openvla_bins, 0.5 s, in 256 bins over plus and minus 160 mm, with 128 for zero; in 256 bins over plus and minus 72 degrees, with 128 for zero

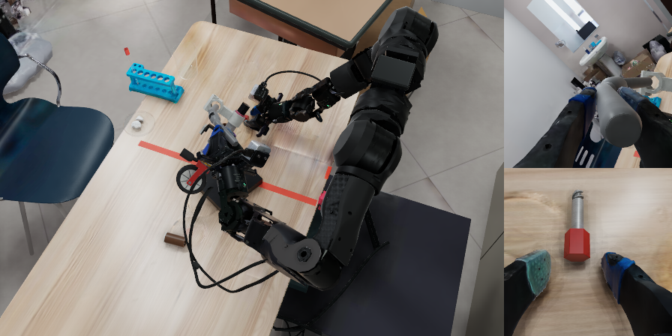R -9 -145 1573, -73 8 68, 40 -76 52, 37. L -65 -80 1119, -19 -89 41, 65 20 73, 15. Camera 1240, 0 -56 -83

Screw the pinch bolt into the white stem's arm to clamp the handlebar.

125 130 132 128 128 128 93 128 128 128 128 128 128 0
